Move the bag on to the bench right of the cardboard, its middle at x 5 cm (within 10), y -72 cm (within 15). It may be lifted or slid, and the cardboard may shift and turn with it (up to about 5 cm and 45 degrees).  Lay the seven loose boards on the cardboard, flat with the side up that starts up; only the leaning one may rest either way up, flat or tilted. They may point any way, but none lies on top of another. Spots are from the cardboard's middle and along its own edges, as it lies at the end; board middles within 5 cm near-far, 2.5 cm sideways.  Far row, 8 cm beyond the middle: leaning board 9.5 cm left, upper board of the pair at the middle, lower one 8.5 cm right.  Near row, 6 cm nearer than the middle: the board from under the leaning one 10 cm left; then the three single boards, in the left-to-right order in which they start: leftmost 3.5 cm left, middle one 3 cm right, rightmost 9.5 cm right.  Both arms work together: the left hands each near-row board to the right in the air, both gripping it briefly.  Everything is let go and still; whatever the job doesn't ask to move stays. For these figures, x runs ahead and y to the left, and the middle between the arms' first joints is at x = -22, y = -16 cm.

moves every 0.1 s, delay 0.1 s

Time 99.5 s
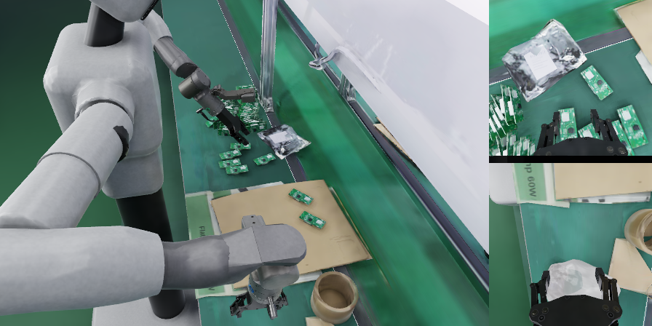C542 R508684347496598520598500520072e441589311 L503704509563578498496501400048e413618563

L493506504499498501500
L493506505
L494506506500498500500
L494506506
L493507506500498501500
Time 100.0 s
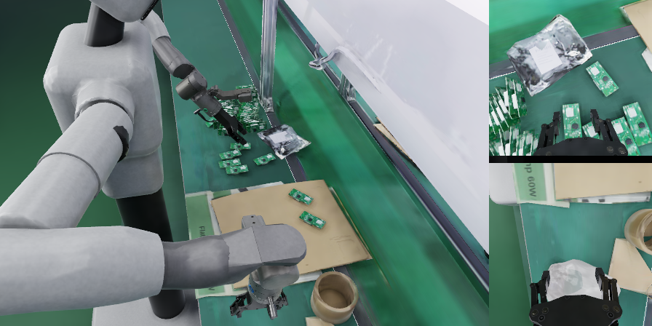C542 R508684347496598520598500520072e441589311 L501706511564577499499500400048e412616564

L495505504
L497503502
L498502501
L498501501
L498501500
L498501500
L498501500
L498501500
L498501500
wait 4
L503505500500500500494
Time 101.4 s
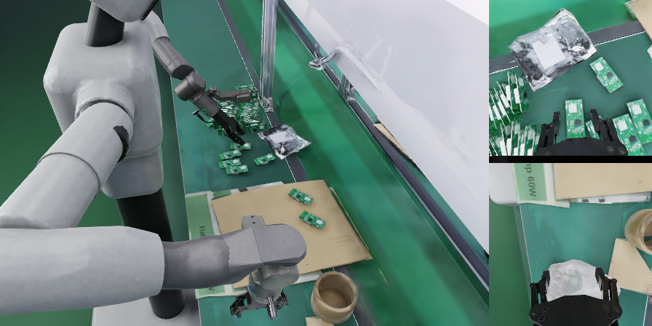C542 R508684347496598520598500520072e441589311 L500707513563578500500500400048e412616564

L506510501500501500494
L508515500
L507516500
L504514499
L501512499
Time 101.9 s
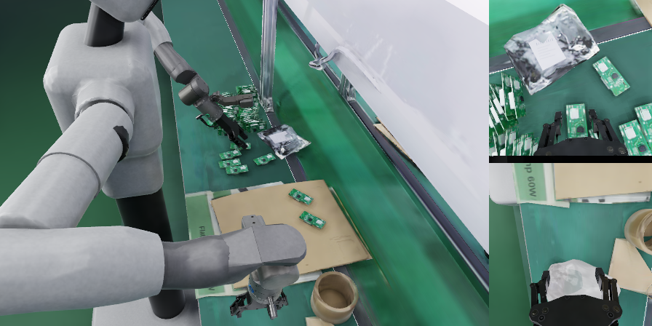C542 R508684347496598520598500520072e441589311 L502713513563578500500501400043e413620563

L500508499
L500505498
L501502499
hold
L501501499499500499480
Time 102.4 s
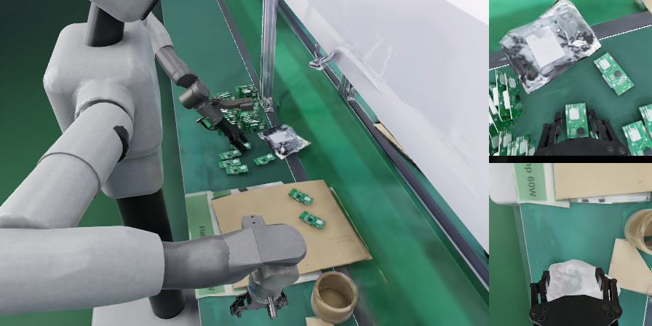C542 R508684347496598520598500520072e441589311 L502715513563578500500500400043e414622562

L501501499499500499480
L500501500500500500487
L500501500500500500492
L500501500500500500492
L500501500500500500492
L501488500500501500490
L501475499
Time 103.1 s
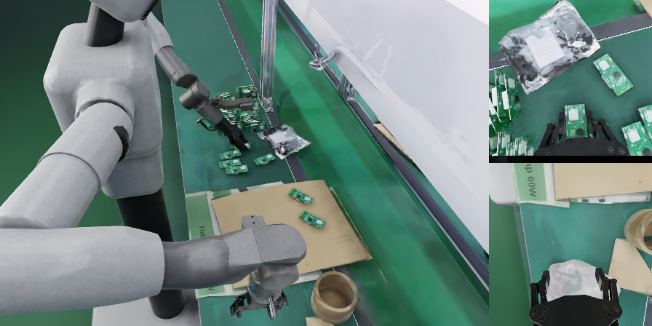C542 R508684347496598520598500520072e441589311 L502715513563578499500499400031e414622562

L511466485501505499490
L519466470501507499490
L523477463499507498490
L524489463499506498490
L521497466500505499490
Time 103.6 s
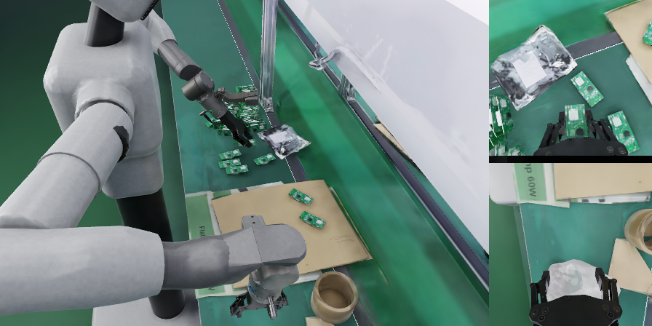C542 R508684347496598520598500520072e441589311 L506704504563578495492500400031e417622563

L521497466500506499490
L521498466500506499490
L521498467499505499490e521529483
L519499466499505500490e521528481
L519499467500505500490
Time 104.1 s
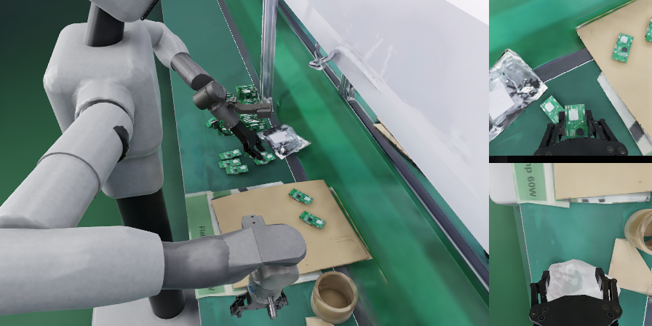C542 R508684347496598520598500520072e441589311 L516703487562578489483500402031e429635556

L519499466500505500490
L520498466500505499490
L520499466500505499490
L520499466500505499490
L520499467500505499490
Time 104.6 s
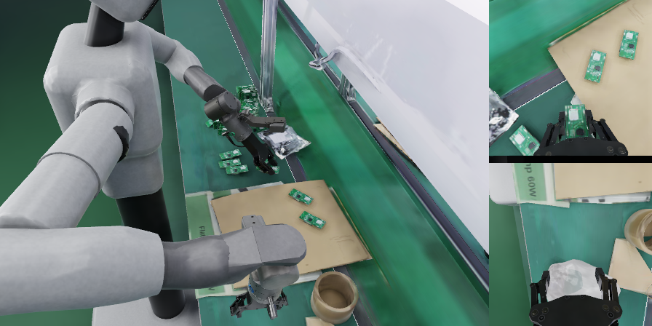C542 R508684347496598520598500520072e441589311 L525704469561578483474500403031e442646545

L519499467500506500490
L519498467500506500490
L520498466500505499490e520511473
L520499466500505499490e519511471
L518499466499505500490
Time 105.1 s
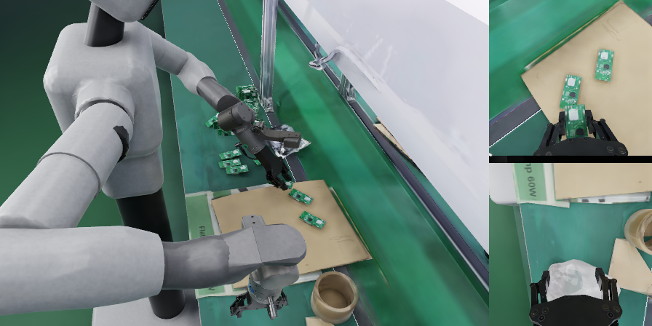C542 R508684347496598520598500520072e441589311 L534704452559578478465500406031e453650534

L519499467500505500490
L520498467500505499490
L519498466500505499490
L519499467501505500490
L519498467501506500490
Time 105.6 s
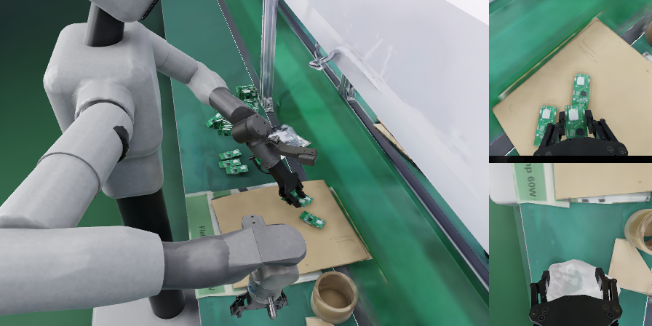C542 R508684347496598520598500520072e441589311 L542704437557577473458499409031e462652522

L520498467500506499490
L519499468500505499490e516495470
L519500467501505500490e516494468
L518499468500505500490
L513497481
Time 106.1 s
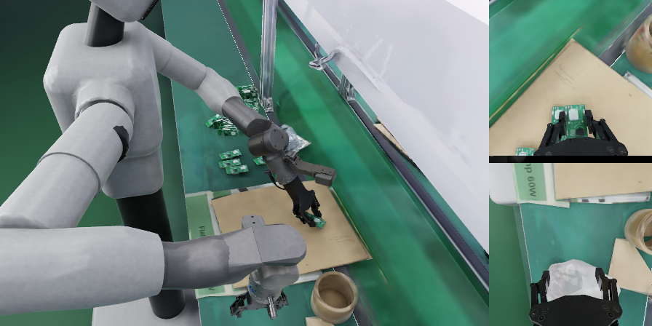C542 R508684347496598520598500520072e441589311 L551705419554578467448499415031e472649506

L510501485501502499490
L510504483501502500490
L510503481500503500490
L510502486
L508501492
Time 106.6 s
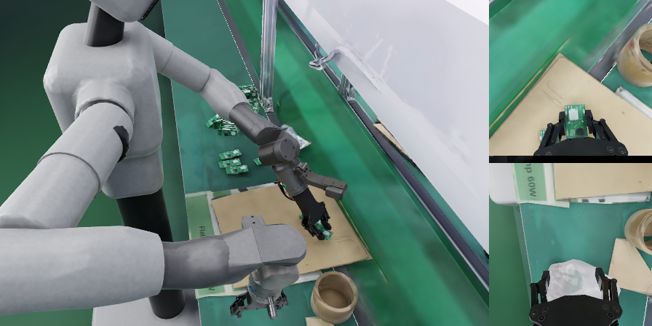C542 R508684347496598520598500520072e441589311 L556707410552578465444499417031e476646498

L505501492500502499490
L504502493
L504503494
L504503494
L504503494500501500490e506492494
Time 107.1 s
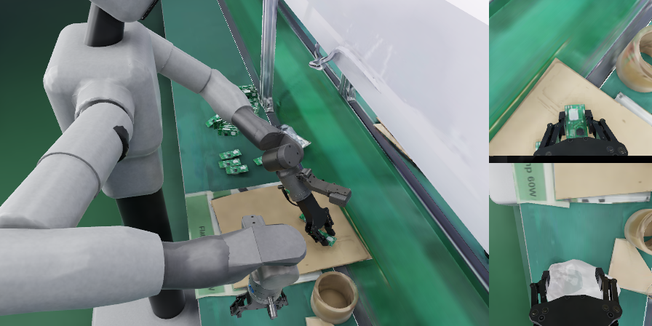C542 R508684347496598520598500520072e441589311 L558709407552578464443500418031e477644494

L505503494500502500490e506491494
L505500497
L502499499
L501498499
L501498499
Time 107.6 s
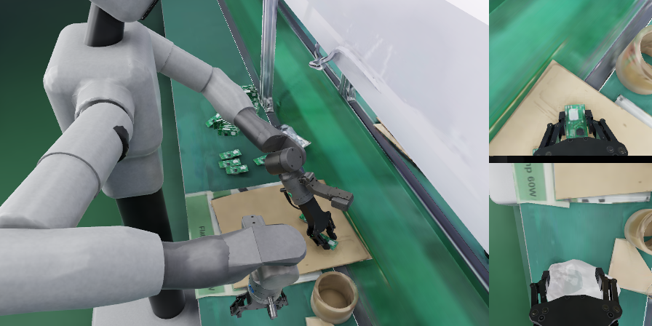C542 R508684347496598520598500520072e441589311 L559710406551578463442499419031e479642492

L501498499
L501498499
L501498499
L501498499
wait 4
L500503500
L500506501
L500509501
L499510501
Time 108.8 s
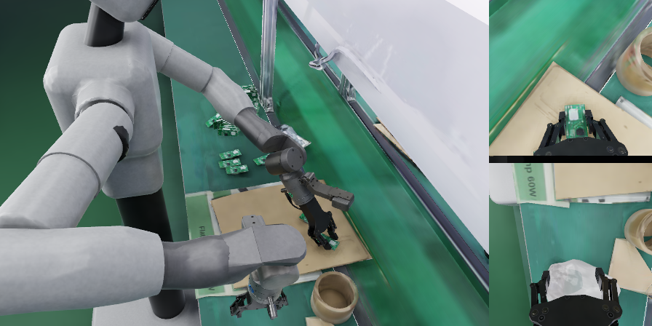C542 R508684347496598520598500520072e441589311 L560711406551577463442500419031e479642492

L498508500
L498506500
L499504500500500500518
L498504500500500500518
L498503500500500500514
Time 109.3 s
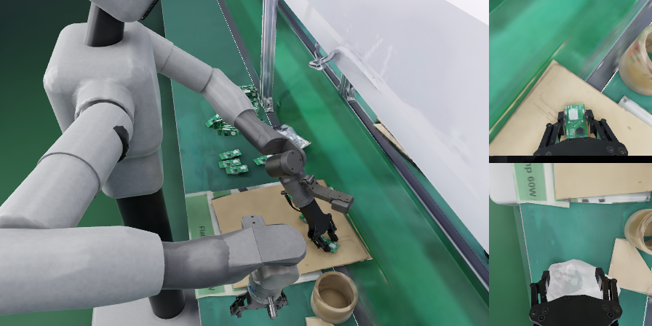C542 R508684347496598520598500520072e441589311 L560713406552577463442500419040e479642491

L498503500
L496492502500499500500
L494481505500498501500
L489479515500494501500
L486482526500490500500
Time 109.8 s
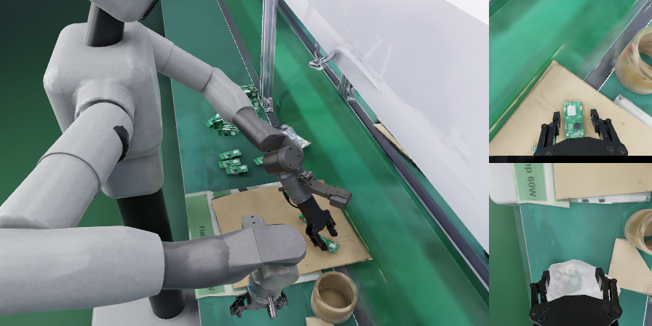C542 R508684347496598520598500520072e441589311 L558708407553577465444501417048e478643494

L483489524499490501500
L483495525499491501500
L482499529499490500500e485513523
L482503532499489501500
L481502532500489501500
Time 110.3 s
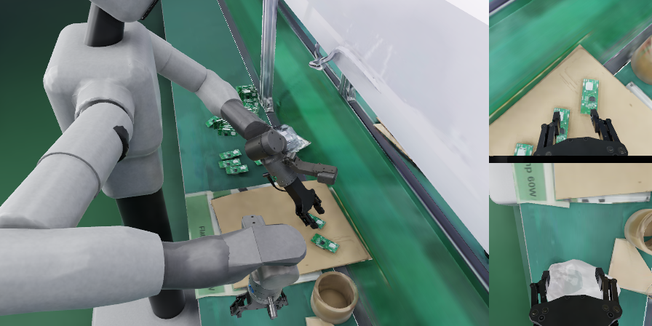C542 R508684347496598520598500520072e441589311 L552703419558577474459501409048e472649504

L480502532499489500500
L481502530499490500500
L481503531500490501500
L481502532499489501500
L481503532499489501500
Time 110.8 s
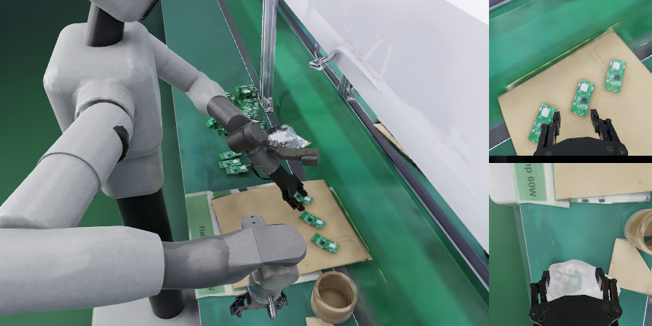C542 R508684347496598520598500520072e441589311 L542703437563576487479501402048e462656514

L481503532499489501500e474513512
L481502532499489501500e473513511
L481503532500489501500
L482502532500489500500
L481502533500488500500
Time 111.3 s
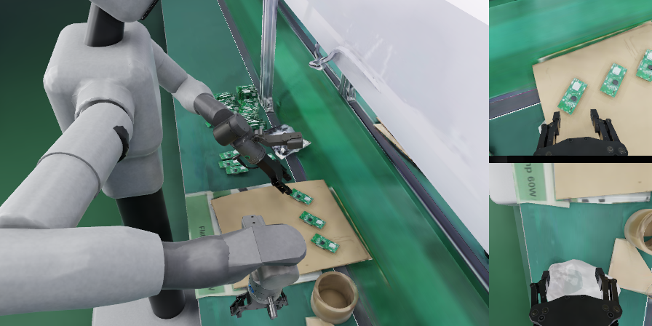C542 R508684347496598520598500520072e441589311 L535703452564577498496500400048e452660520

L481502533500489501500
L481502532499489501500e436534472
L478505532499488502500e431533462
L475508528497488503500
L478505531498488501500
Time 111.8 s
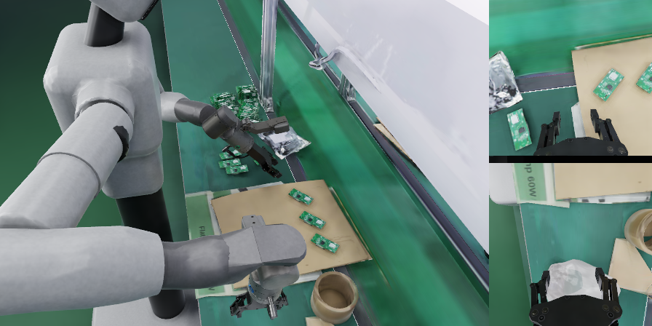C542 R508684347496598520598500520072e441589311 L527702468565575511516501401048e430670514

L480503533500488501500e461506484
L480504530500489501500e464504483
L482506524499491501500
L485507520499493501500
L489506518500494501500e479500487
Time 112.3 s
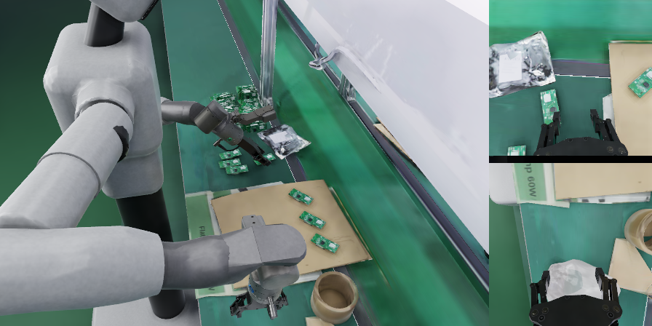C542 R508684347496598520598500520072e441589311 L518703483561576522534500406048e414673508

L491505515500495501500e479501480
L491505507498496501500
L494505507
L496505506500498500500e488500484
L495506508501497501500e487500479
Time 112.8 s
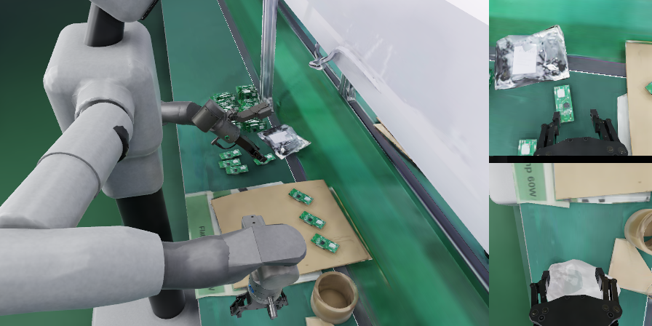C542 R508684347496598520598500520072e441589311 L515704490560576527542500409048e406673503

L493509503499497502500
L494508506500497501500
L495507506
L496505504e493499490
L497503503e494499489
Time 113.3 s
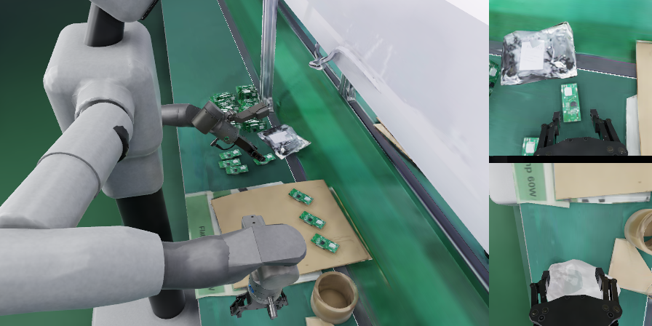C542 R508684347496598520598500520072e441589311 L513707492558576529545500411048e403673498

L497503499
L498502500
L498501500
L499501500
L499502500
L499502500
L498501500
L498501500
hold
L499501500
L499501500
R500501507 L502506503
R500502514 L505510505500499500500
R501503523503498500500 L506513507
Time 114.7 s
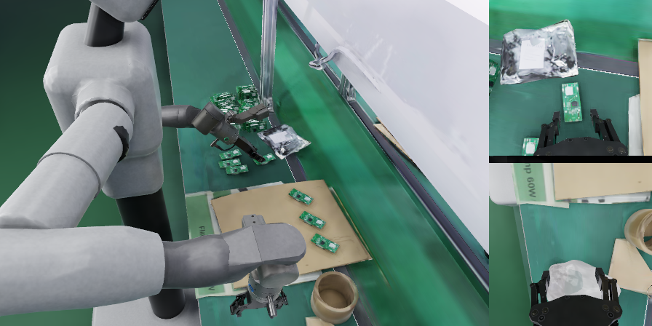C542 R508685348496598520598500520072e441590311 L513708492558576529545500411048e402673496

R502504527505498501500 L506514507e503501497
R502505532507497502476 L503513505e501500496
R502506536508497502476 L499512501
R503507537508497502483 L498509500
R504507536508497502500 L499506501
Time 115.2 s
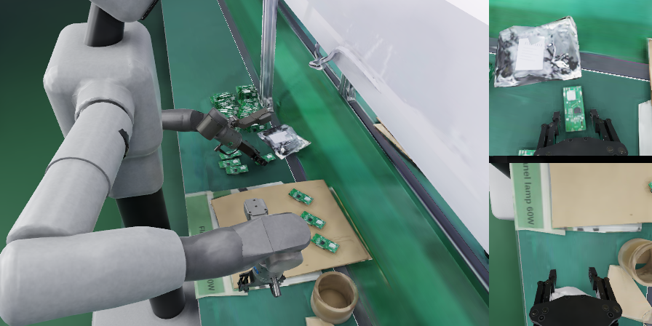C542 R509686361493596529597500523052e447593311 L516713494558576530546499411048e403673496

R504507536508497502500 L499504501
R503507536508497503500 L499503501
R503507536508497503500 L499502500500499501474
R503507536508497503500 L499501500500499501474
R503507536508496503500 L500501500500500500483
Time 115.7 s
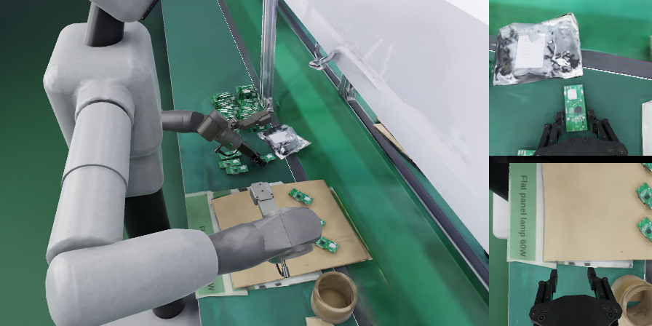C542 R512690382487590543596500529048e459599313 L515715494557576530547500412035e402673496

R503507536508496503500 L500501501500500500492
R503507536508497503500 L500501501500500500492
R503508536508497503500 L500501501500500500492
R503508536508497503500 L500490501500502500490
R503507536508497503500e519525512 L499480500500505500490
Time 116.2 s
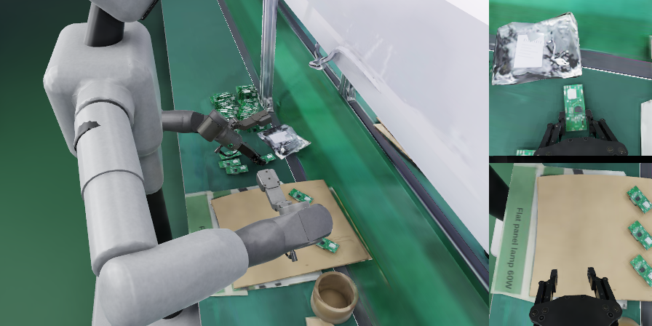C542 R514693400481582554594500534048e470607317 L515715494557576529546500411031e402673496

R503507536508497504500e518526514 L500478499500511500490
R502507537508497504500 L500481497501517500490
R503507536508497503500 L499484495501519500490
R504506536508497503500 L498485492501519499490
R504507536508497504500 L498488489501519499490
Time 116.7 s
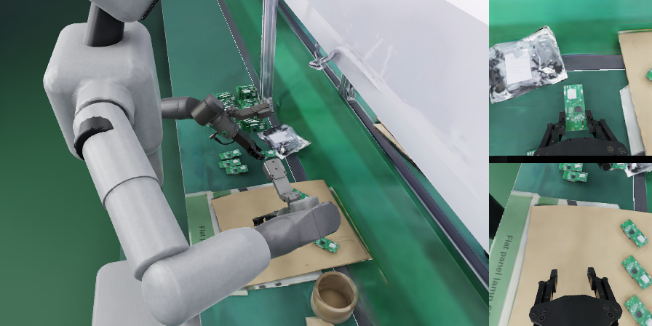C542 R516696418473572564592500539048e480618324 L515706491563577514522499403031e402671506

R503506536508497504500 L497491487501519500490
R502506533507497504500 L497493485501519500490e510486547
R501506530506497503500 L497494485501519500490e514482551
R500505526505498503500 L498495486502520499490
R498504523505498503500 L498496484501520499490
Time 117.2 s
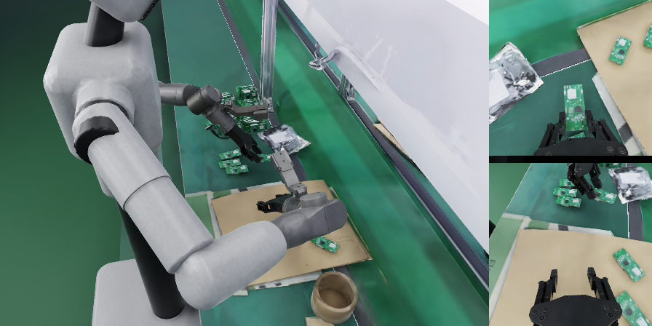C542 R517698434466562571590500543048e488627334 L513702482564577492488499401031e405665526

R496503518504498502500 L497497485501519499490
R495502515503499502500 L498497486501519499490e521475538
R496501509 L497498485501519500490e524473536
R498501503 L498498487502519500490
L498498485501519500490
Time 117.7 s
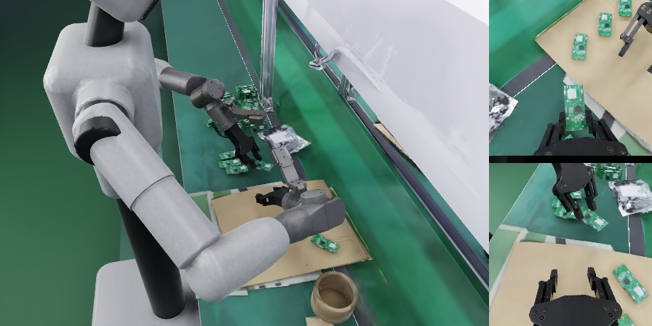C542 R516699442463557573589500545048e490631339 L511701474558576472458499409031e413655542

L498498486501519499490
L498499486501519499490
L498499486501519500490
L500499493501511500490
Re503495500 L501499495501509499490
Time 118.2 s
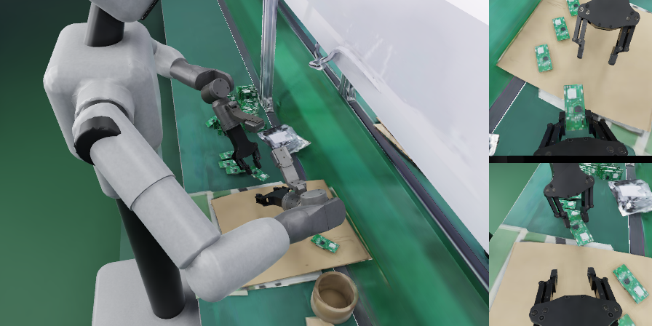C542 R516699441463557573589500545048e490631339 L509700464545576453428499430031e423646550

Re504495500 L498500491500512500490e516488506
R502499500 L499500492501511500490e517488506
R502499500 L501500498501506500490
R502499500 L500500497500505500490
R502499500 L500500496501507500490
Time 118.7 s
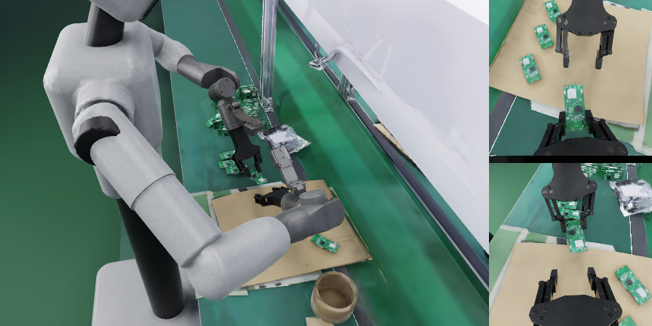C542 R515699442462557573589501545048e491630339 L508699460536576446417500444031e430642552

R502499500 L499500495501508500490
R502499500 L500499494500508499490
R501499500 L500499494500507500490
L500500497500503500490
hold
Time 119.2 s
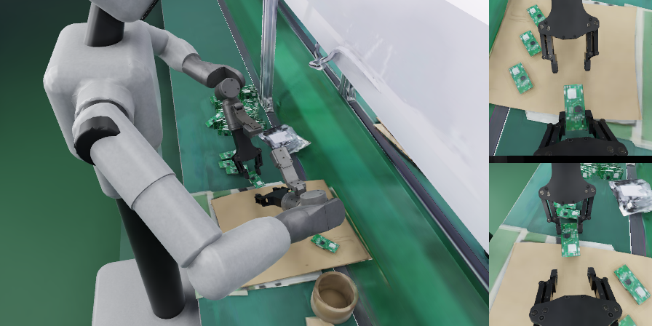C542 R516699442463557573589500545048e491630339 L508699457529577443411500454031e434640552

hold
hold
hold
R498499505
R495498510
R492498514
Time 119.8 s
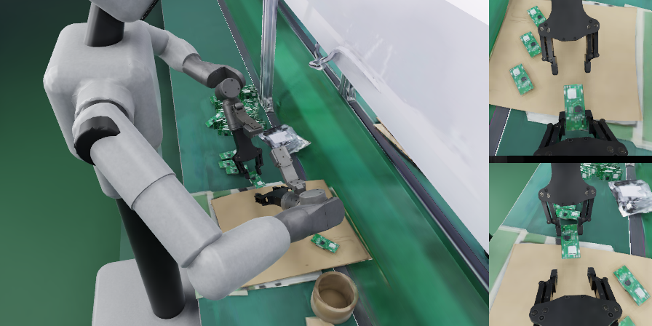C542 R516699442463557573589500545048e491630339 L508699457530576443411500454031e434640552

R491499515
R491500516
R491500516
R492501513
R493501510
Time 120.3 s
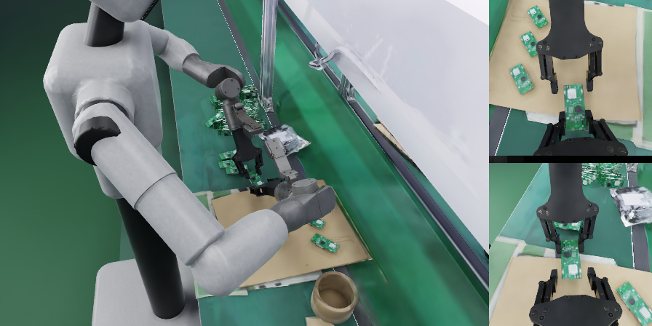C542 R512698450463557573589500545048e492631342 L508699457530576443411500454031e434640552

R495501506
R496501504
R497502502
R498502501
R498502500499500500474
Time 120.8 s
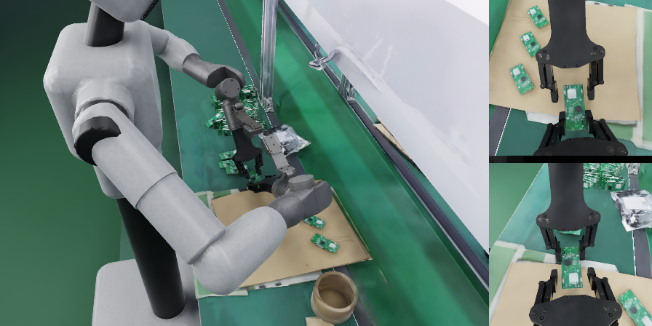C542 R511698453463557574589500545048e492631343 L508699457530576443411500454031e434640552

R498502500499500500474
R498501500500500500483
R499501500500500500492
R499501500500500500492
R499501500500500500492
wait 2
L500499500500500500519
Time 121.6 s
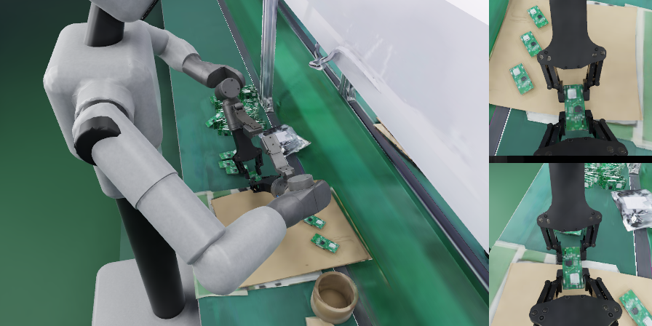C542 R510698453463557573589500545031e492631342 L508699457530576443411501454031e434640552

L500499500500500500519
L500499500500500500514
hold
R503502493500501500490 L497496509500502500500
R505503485500503500490 L493492518500503500500
